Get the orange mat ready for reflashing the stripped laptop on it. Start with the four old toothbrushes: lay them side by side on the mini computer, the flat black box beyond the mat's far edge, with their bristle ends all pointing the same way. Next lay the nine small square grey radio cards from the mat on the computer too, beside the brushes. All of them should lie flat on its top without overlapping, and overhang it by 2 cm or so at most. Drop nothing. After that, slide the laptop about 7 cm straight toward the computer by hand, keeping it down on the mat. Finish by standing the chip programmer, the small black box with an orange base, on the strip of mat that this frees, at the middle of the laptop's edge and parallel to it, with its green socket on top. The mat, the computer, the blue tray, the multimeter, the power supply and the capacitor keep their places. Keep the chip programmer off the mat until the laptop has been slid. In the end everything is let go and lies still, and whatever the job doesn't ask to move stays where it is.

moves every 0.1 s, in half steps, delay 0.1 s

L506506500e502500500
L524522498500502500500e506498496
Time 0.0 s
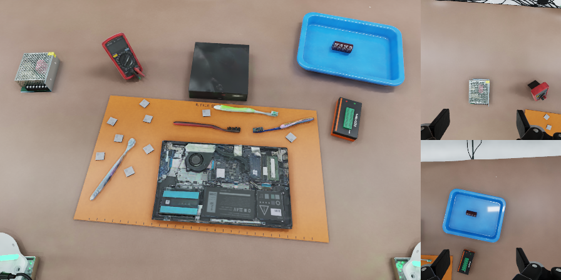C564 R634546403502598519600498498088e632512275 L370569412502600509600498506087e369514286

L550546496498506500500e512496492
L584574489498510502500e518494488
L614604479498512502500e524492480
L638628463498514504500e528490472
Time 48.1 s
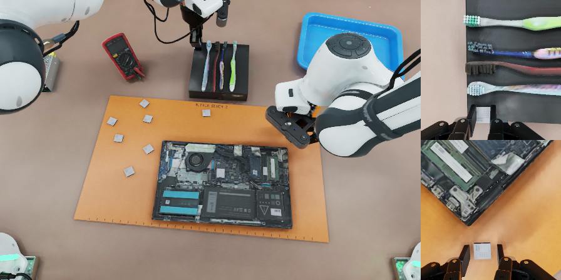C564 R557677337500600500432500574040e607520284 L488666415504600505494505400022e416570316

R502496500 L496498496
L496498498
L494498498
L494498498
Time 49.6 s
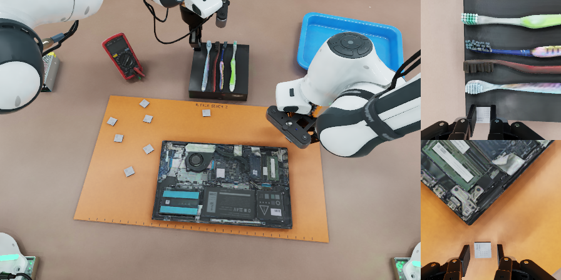C564 R557676336500600500432500573040e608519284 L488666414503600505493505400022e416569316

L504498502
L504498504502500498514
L504498504502500498507
L502496502500500500507
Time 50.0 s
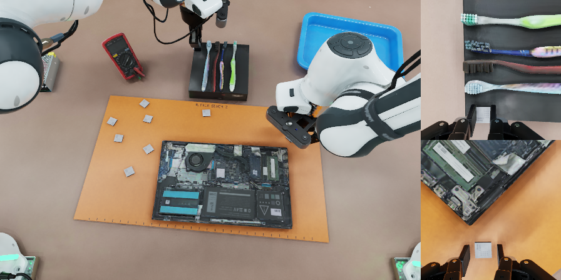C564 R557676336500600500432500573040e608519284 L488666414504600505493505400028e416568316

L500494500
L500480500
L500468500
L498460498
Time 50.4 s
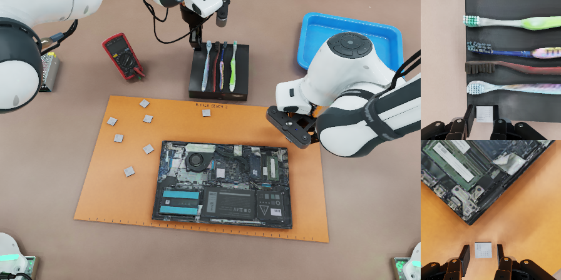C564 R557676336500600500432500573040e608519284 L488665415504600506493506400028e416568316

L496454496
L484464480498506502500
L470476462498512502500
L441490428496522504511
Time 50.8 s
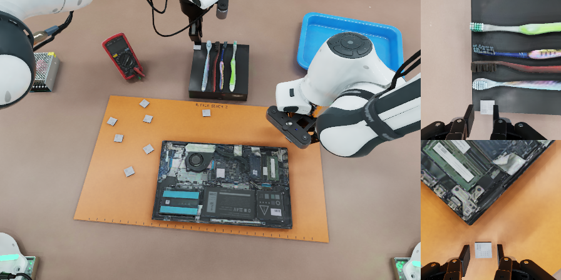C564 R557676336500600500432500573040e608519284 L488659414504600506493506400028e415563315

L417496401496532504511
L397496375496538506510
L385492359496542506500
L379488351496544506500
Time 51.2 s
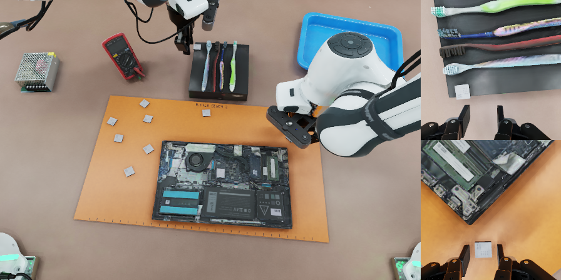C564 R558676336500600500432500573040e608519284 L477660401503600504477504403040e410546308

L379486349496546506500
L381506353498548506500
L387528361500548504500
L399546375500544504500
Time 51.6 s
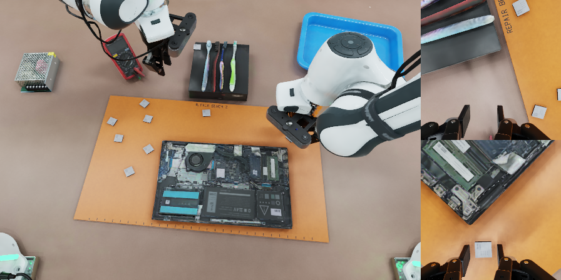C564 R558676336500600500432500573040e608519284 L462660383502600500460501408040e402531300

L411558391500542504500
L439554426502532502500
L466548458504524502500
L490534486504516500500
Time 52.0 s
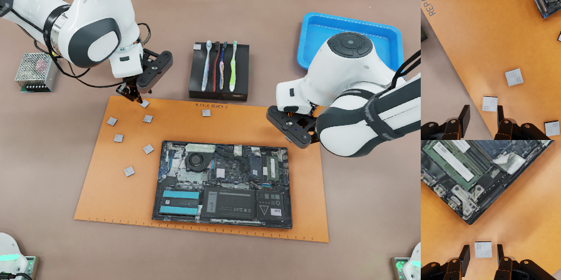C564 R558676336500600500432500573040e608519284 L448670366500600498446498416040e396525295

L504526504504512500500
L512518514504510500500
L514518518504510500500
L516518520504510500500
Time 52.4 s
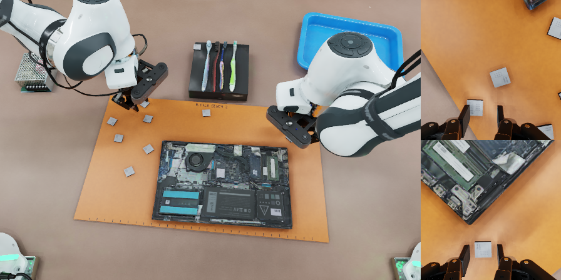C564 R557676337500600500432500573040e608519284 L445673363500600499444499417040e396525295

L516518520502508500500
L516516520502508500500
L516512522502508500500
L518510522502508500500
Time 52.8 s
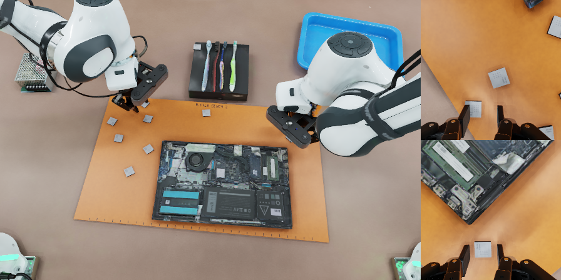C564 R557676337500600500432500573040e608519284 L445675362500600498444499417040e396525296

L518510524504508500500
L518510522502506500500
L514508520
L510506514
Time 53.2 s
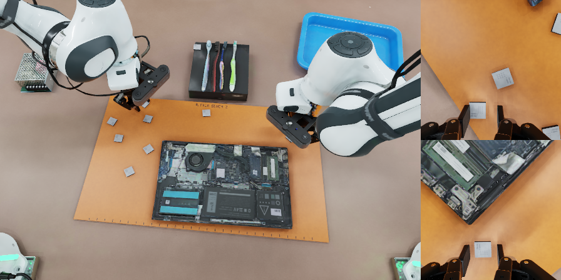C564 R557676337500600500432500573040e608519284 L446675364500600500441500419040e396526297

L504504506
hold
L496500494
L496500494
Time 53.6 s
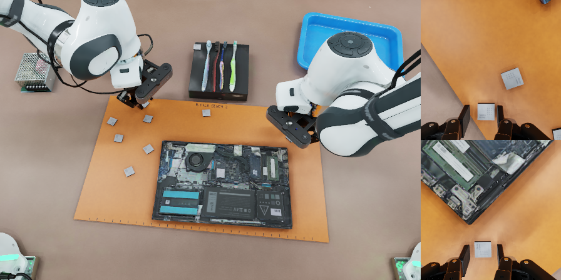C564 R557676337500600500432500573040e608519284 L448676366500600500441500419040e397527298

L496500494
L496500494
L496500494
L496500494
L496500494
L496498494500500500460
L496498494500500500460
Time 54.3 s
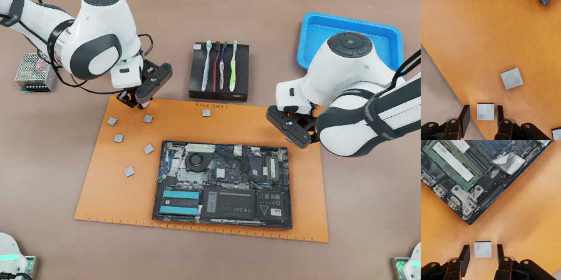C564 R557676337500600500432500573040e608519284 L448676366500600500441500419039e397527298

L496498494500500500462
L494500492500500500478
L494500492500500500478
L494500492500500500478
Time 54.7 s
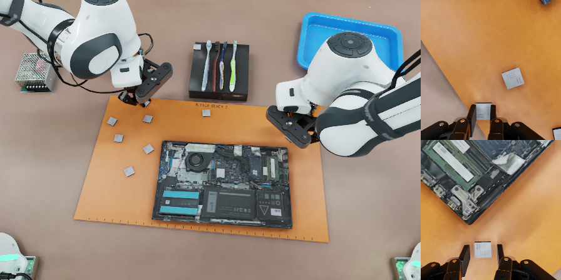C564 R557676337500600500432500573040e608519284 L448676366500600500441500419022e397527298

L494494492
L494488492
L496458492
L496428494
L514400512500492500490
L532378532502486498490
L569392565504472496490
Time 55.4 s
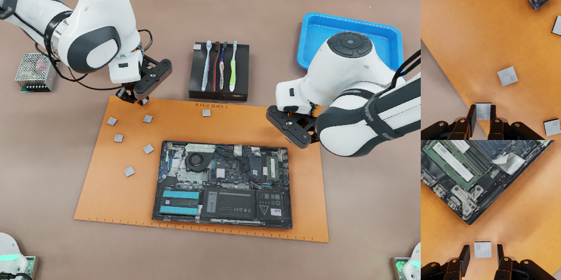C564 R557676337500600500432500573040e608519284 L448670366498600498441498419022e396525296

L599418591504460496490
L625454611502452496490
L643484623502450496490
L655516635500448496490
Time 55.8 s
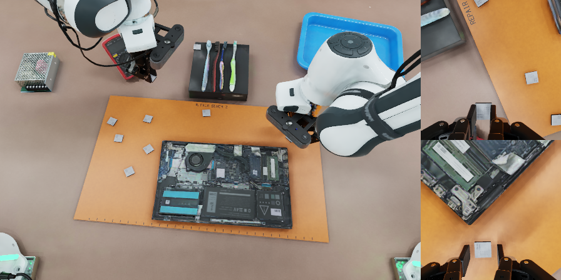C564 R557676337500600500432500573040e608519284 L457656377498600500457499410022e397526296

L657536641500446496490
L649546633500450494490
L641546625502454494490
L611538595502466494490
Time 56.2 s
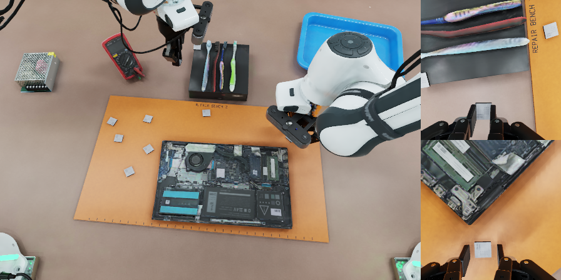C564 R557676337500600500432500573040e608519284 L475660394497600499480498402022e408543307

L585528569502476494490
L560514544502486494490
L542504526502492494490
L534494516502494494490
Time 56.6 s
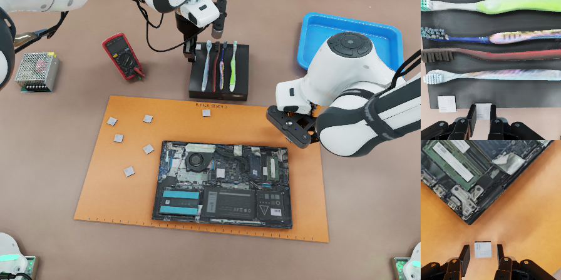C564 R557676337500600500432500573040e608519284 L483666403497600499491498400022e414559313

L530496508502496494490
L528494506502496494490
L526496504502496494490
L526496504502496494490
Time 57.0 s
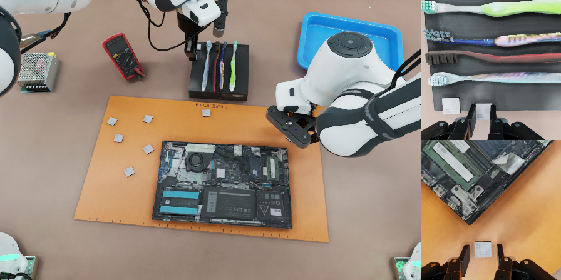C564 R557676337500600500432500573040e608519284 L484666404498600499491499400022e415560314

L526496504502496494490
L526496504502496494490
L526496504502496494490
L524496506
L520496508
L512496508
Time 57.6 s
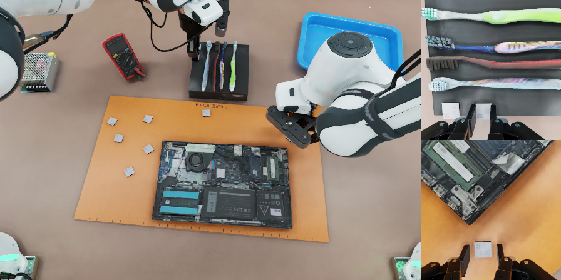C564 R557676337500600500432500573040e608519284 L487666403500600499493499400022e416561313

L504498506
L498498504
L496500502
hold
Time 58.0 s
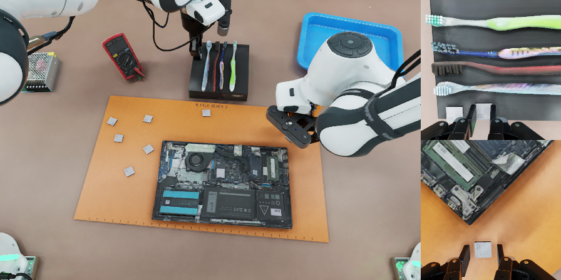C564 R557676337500600500432500573040e608519284 L488666404500600500493500400022e416562313

hold
hold
L498500498500500500514
L498500498500500500507
L498496498500500500507
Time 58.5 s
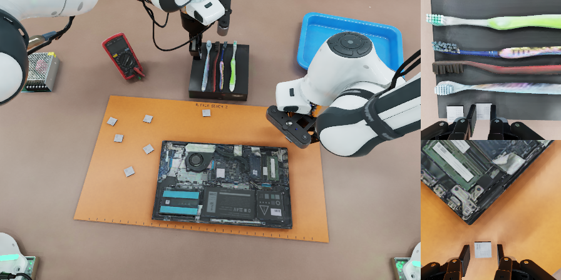C564 R557676337500600500432500573040e608520284 L488666404500600500493500400028e416562313

L498494498
L498480498
L498468498
L498456498
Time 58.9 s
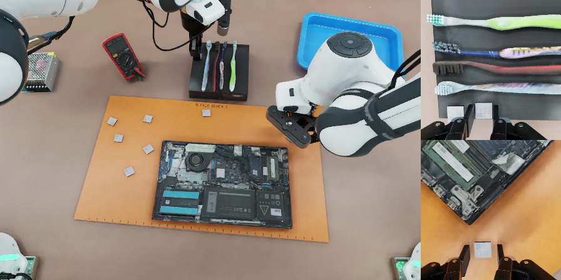C564 R557676337500600500432500573040e608520284 L488666405500600500493500400028e416562313

L494446494
L476452476498502502500
L456460458496506502500
L417472423496512504511
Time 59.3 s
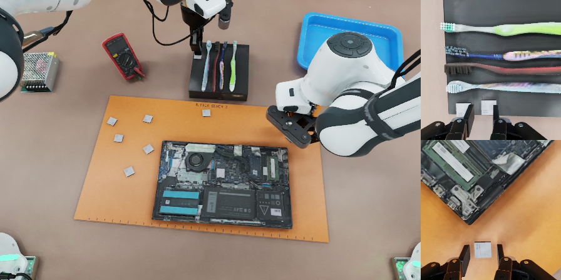C564 R557676337500600500432500573040e608520284 L488660405501600501493502400028e415557312

L385480395496518504511
L359482369496522504510
L341480349496526504500
L335478337498528502500
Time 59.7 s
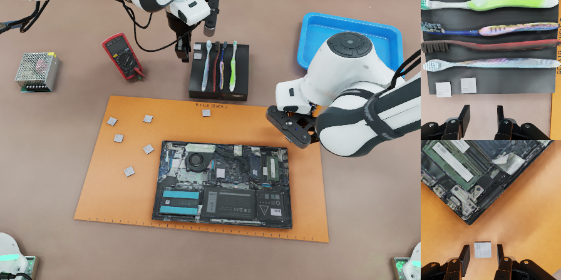C564 R557676337500600500432500573040e608520284 L477661397501600501489501401040e410545308

L333478333498530502500
L337478331500530502500
L341480335500530502500
L345500339500530502500
